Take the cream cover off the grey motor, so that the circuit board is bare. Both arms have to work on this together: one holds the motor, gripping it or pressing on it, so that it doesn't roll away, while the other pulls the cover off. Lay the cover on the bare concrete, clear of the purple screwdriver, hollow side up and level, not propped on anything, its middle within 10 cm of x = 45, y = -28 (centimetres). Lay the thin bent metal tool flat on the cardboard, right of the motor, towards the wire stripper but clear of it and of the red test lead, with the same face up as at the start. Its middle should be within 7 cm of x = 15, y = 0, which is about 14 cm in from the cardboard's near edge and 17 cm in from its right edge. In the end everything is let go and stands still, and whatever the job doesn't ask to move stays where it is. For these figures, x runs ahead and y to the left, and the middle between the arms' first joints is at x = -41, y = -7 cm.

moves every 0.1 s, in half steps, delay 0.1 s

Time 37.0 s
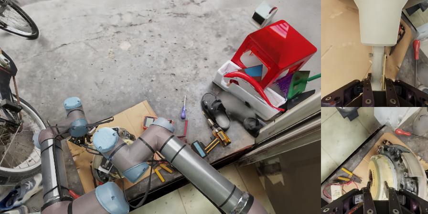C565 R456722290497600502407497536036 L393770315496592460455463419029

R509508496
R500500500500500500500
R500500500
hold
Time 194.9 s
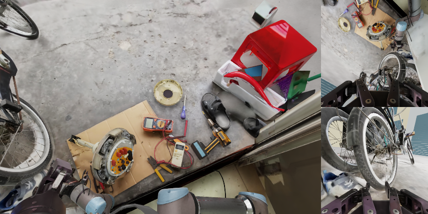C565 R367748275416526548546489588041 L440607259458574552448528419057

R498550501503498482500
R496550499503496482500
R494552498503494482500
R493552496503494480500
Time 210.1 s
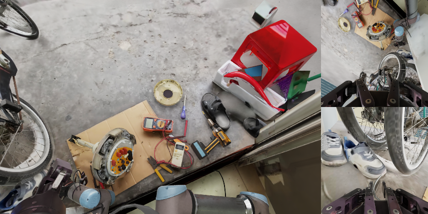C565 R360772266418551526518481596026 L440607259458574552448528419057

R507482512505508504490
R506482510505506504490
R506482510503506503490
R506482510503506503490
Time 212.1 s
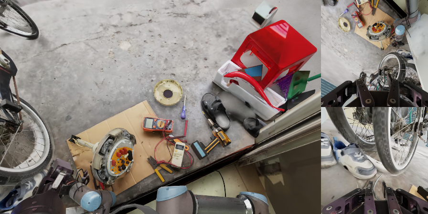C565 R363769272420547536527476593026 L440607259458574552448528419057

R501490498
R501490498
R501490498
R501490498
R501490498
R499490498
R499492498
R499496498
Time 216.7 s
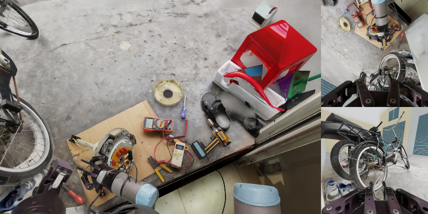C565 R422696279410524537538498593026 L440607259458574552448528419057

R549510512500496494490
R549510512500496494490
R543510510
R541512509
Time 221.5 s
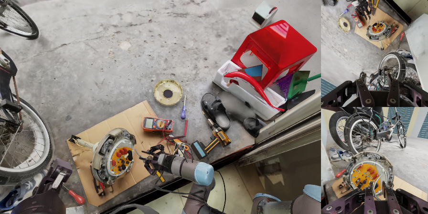C565 R480722293419551531532493594026 L440607259458574552448528419057

R534538520496502493490
R534540520496502493490
R529536516498502493490
R526536520497502495490
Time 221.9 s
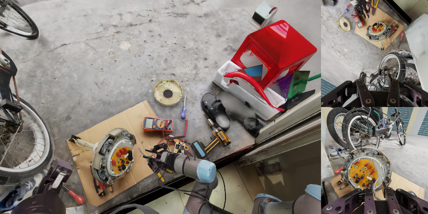C565 R484726295421553531533494594026 L440607259458574552448528419057

R523538521497502495490
R523540523497502495490
R522540525495502495490
R522542525496502493490
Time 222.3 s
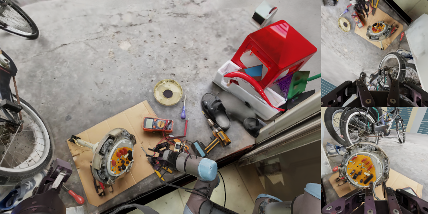C565 R487730297422555531533494594026 L440607259458574552448528419057

R522542525496502493490
R522544525496502493490
R519538522497502495490
R516540523497502495490
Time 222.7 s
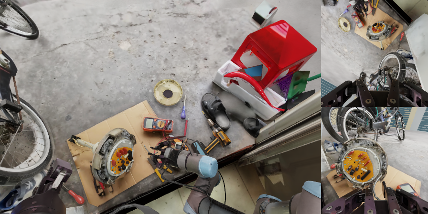C565 R489734300424557531534494594026 L440607259458574552448528419057

R512540524
R509544526497502497490
R507544527
R506544529495502496490
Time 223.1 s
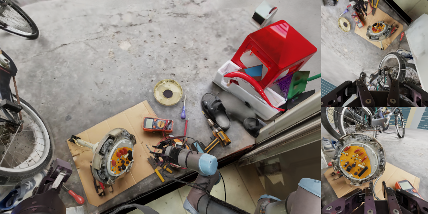C565 R491739303425559531534495594026 L440607259458574552448528419057

R505544528
R505546528495502496490
R504538524
R500540523
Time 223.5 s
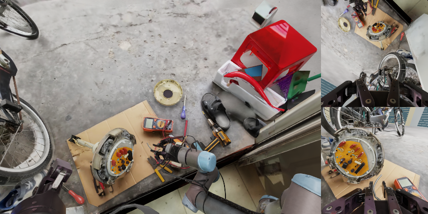C565 R491744306426560530535496594026 L440607259458574552448528419057

R496540522
R492542521499498498490
R490544522
R488546521496498499490
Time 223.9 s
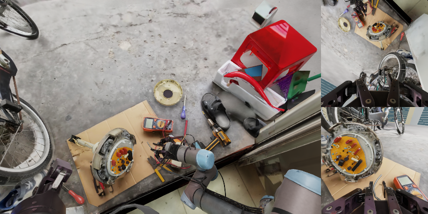C565 R491748308426561530535496594026 L440607259458574552448528419057

R488548521
R488548521
R491540518
R487540515
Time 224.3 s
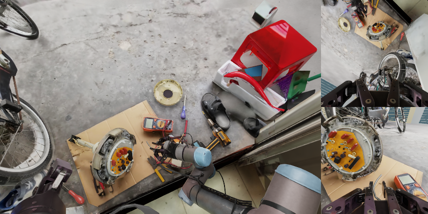C565 R489753310426561528534498594026 L440607259458574552448528419057

R485540515498498499490
R482544514
R482546514
R480546513
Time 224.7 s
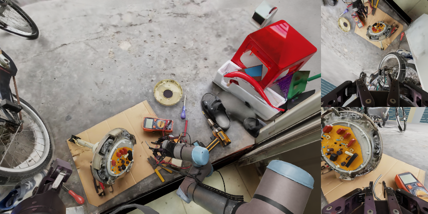C565 R487758312426561528533498594026 L440607259458574552448528419057

R480548513498498499490
R480546513
R483538510
R485536508
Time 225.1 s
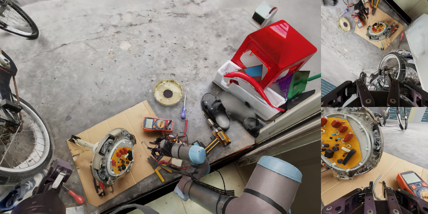C565 R485763313426561527533498594026 L440607259458574552448528419057

R486534506
R484534506
R484534504498500501490
R484532504
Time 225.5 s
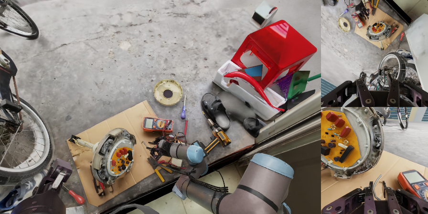C565 R483767314426561527533499595026 L440607259458574552448528419057

R484530504
R487528503
R487524503
R489522501
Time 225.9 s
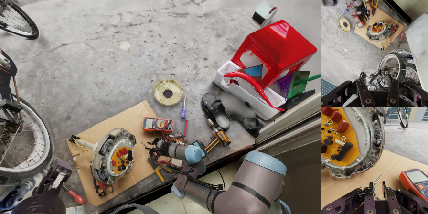C565 R481770314425561526533499595026 L440607259458574552448528419057

R489520501
R491520502
R491518502
R493516502
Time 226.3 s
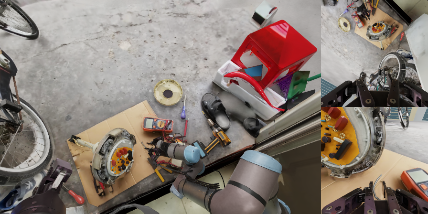C565 R481772314425561526533499595026 L440607259458574552448528419057

R494516500
R494514500
R494514500
R494514500
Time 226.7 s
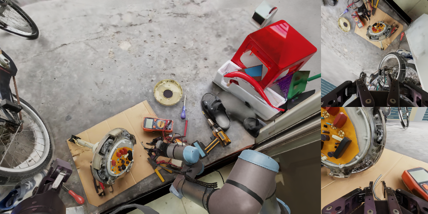C565 R480773314425561526533499595026 L440607259458574552448528419057

R496512501
R496512501
R496512501
R496512501
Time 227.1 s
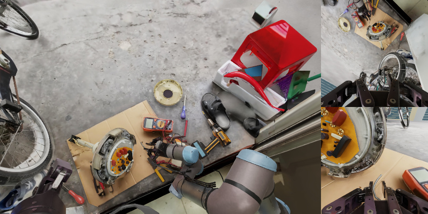C565 R479774314425561526533499595026 L440607259458574552448528419057

R496512501
R496512501
R496512501
R496512501
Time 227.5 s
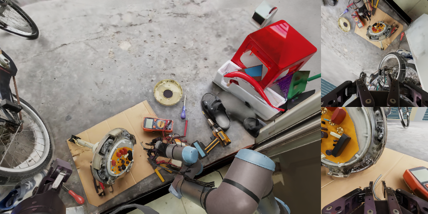C565 R479775314425561526533499595026 L440607259458574552448528419057

R496510501
R496508501
R498508501
R498506501
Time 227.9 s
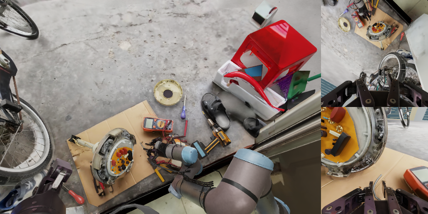C565 R478775314425561526533499595026 L440607259458574552448528419057

R499506502
R500504500
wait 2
R498504499
R498504499
R496506499
R496506499
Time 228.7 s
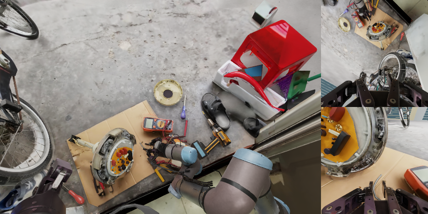C565 R478776314425561526533500595026 L440607259458574552448528419057

R494506498
R494506498
R494506498
R494506498
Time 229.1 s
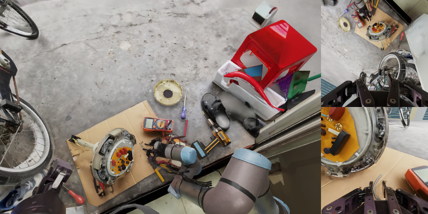C565 R477777314425561526533500595026 L440607259458574552448528419057

R494508498
R494508500
R494508500
R494506500
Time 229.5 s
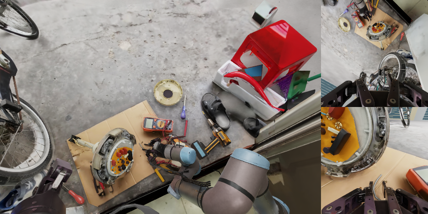C565 R477777314425561526533500595026 L440607259458574552448528419057

R494506498
R494506498
R494506498
R494506498
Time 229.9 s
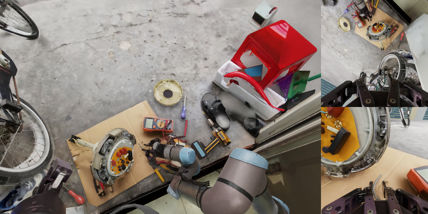C565 R476778313425561526533500595026 L440607259458574552448528419057

R494506498
R494508498
R494508498
R494508498
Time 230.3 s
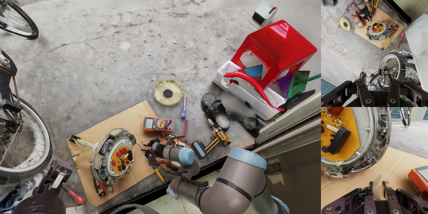C565 R475779313425561526533500595026 L440607259458574552448528419057

R494508498
R494506498
R494506498
R494506498
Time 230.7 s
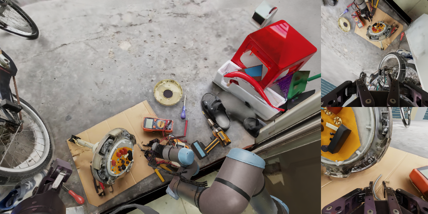C565 R475779313425561526533500595026 L440607259458574552448528419057

R496508501
R496508501
R498508501
R498508499
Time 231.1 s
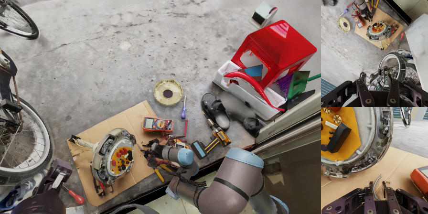C565 R474780313425561526533500595026 L440607259458574552448528419057

R498508499
R498508499
R498510499
R500510500
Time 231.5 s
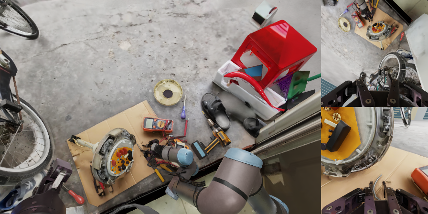C565 R474781313425561526533500595026 L440607259458574552448528419057

R500508500
R500508500
R500508500
R500510500
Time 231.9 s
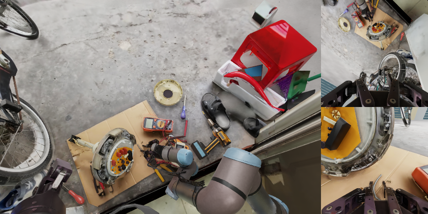C565 R474782313425561526533500595026 L440607259458574552448528419057

R499510502
R499508502
R500506500
R500500500
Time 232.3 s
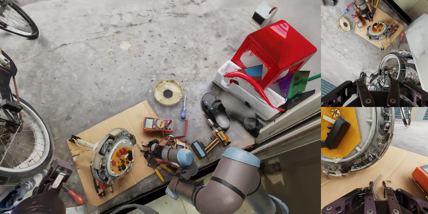C565 R473782313425561526533500595026 L440607259458574552448528419057

hold
R500498500
R502496499
R502494499
R502494499
R502496499
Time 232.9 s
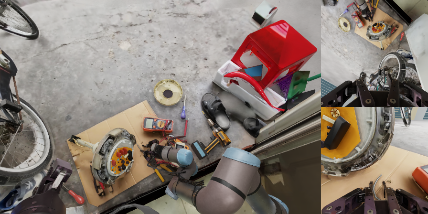C565 R474782313425561526533500595026 L440607259458574552448528419057

hold
hold
hold
R500498500500500500514
R500498500500500500513
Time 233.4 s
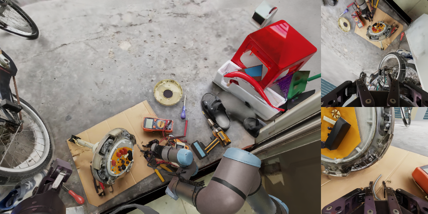C565 R474782313425561526533500595026 L440607259458574552448528419057

R500498500500500500513
R500498500500500500513
R500500500500500500513
hold
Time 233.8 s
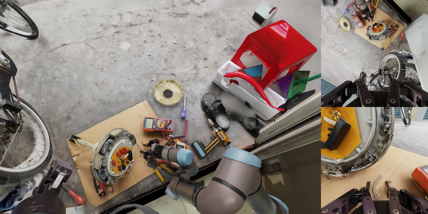C565 R474781313425561526533500595039 L440607259458574552448528419057

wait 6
R504486499
R507472498
R521450498
R536432498
R553416496
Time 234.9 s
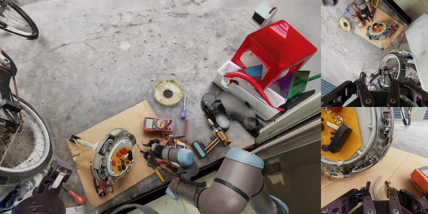C565 R475778312425561526533500595039 L440607259458574552448528419057

R566406496
R576398490
R581390485
R585384480
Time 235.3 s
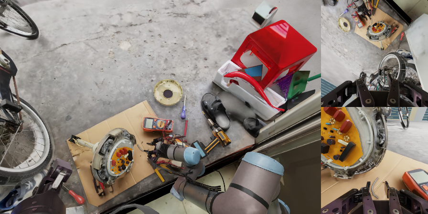C565 R483766311425561526533500595039 L440607259458574552448528419057

R586380476
R589378473
R589376471
R569406478
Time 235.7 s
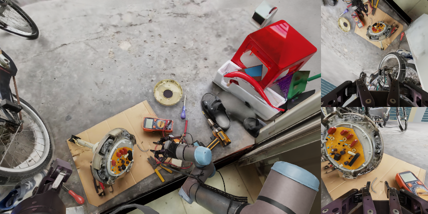C565 R493752309425561526533500595039 L440607259458574552448528419057

R548436484
R527464491
R516482496
R507492498
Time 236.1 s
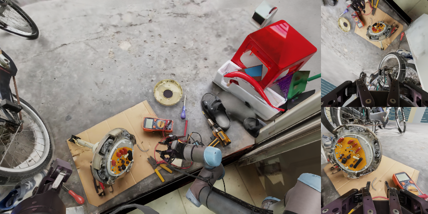C565 R498744307425561526533500595039 L440607259458574552448528419057

R504496499
hold
hold
hold
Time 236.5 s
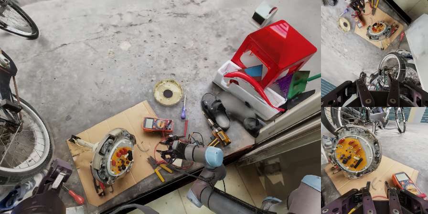C565 R499744307425561526533500595039 L440607259458574552448528419057

hold
hold
hold
hold
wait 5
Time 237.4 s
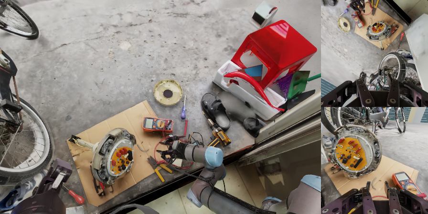C565 R499744307425561526533500595039 L440607259458574552448528419057

hold
hold
hold
hold
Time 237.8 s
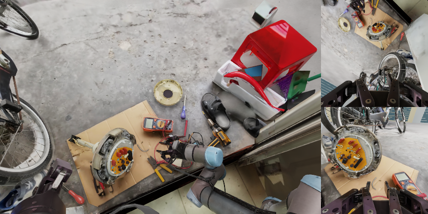C565 R499744307425561526533500595039 L440607259458574552448528419057

done
